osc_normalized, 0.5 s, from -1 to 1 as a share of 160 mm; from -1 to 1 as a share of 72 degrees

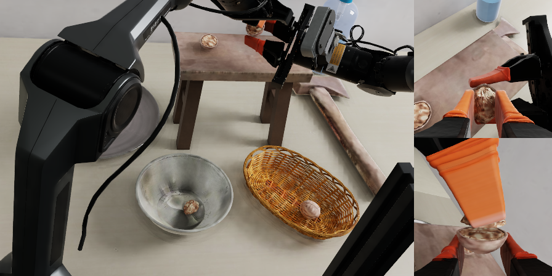R 417 -23 265, 48 88 0, 78 -43 46, 34. L 407 -10 302, 50 -52 -69, -65 -75 9, 19. Camera -263 201 704, 68 -18 -71, -11 -98 14

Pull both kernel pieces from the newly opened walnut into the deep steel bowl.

[-0.001, -0.002, 0.001, 0.000, 0.000, 0.000, 0.46, -0.163, 0.099, 0.109, 0.007, -0.004, 0.004, 0.76]
